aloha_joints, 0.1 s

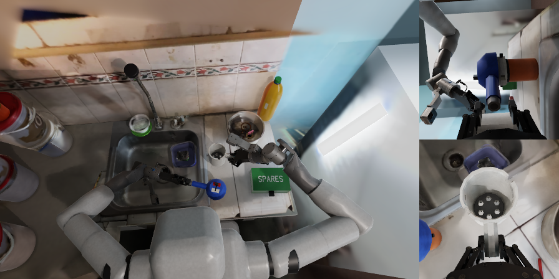R joints 58 73 -58 -117 57 53 33, 407 -157 300, 31 54 -78, 87 -49 0, 20. L joints -63 51 97 -80 73 -57 63, 317 48 262, -31 -95 0, -1 0 -100, 42. Camera 42 -45 1238, 45 -2 -89, -8 -100 -2
[-1.092, 0.885, 1.687, -1.398, 1.274, -0.993, 1.098, 0.58, 1.007, 1.272, -1.005, -2.042, 0.991, 0.922, 0.567, 0.28]

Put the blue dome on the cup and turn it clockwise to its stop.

[-1.085, 0.876, 1.683, -1.429, 1.229, -0.978, 1.040, 0.58, 0.969, 1.277, -1.011, -2.053, 1.011, 0.906, 0.515, 0.00]
